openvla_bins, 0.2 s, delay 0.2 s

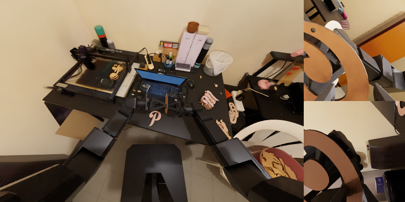R 92 41 527, -100 -7 3, -2 63 78, 16. L 61 20 472, 100 6 -2, -2 3 -100, 40. Base. Camera 644, 1 -50 -86

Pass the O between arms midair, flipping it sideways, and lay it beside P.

128 128 128 128 128 128 26 131 128 127 128 128 128 100 128 128 128
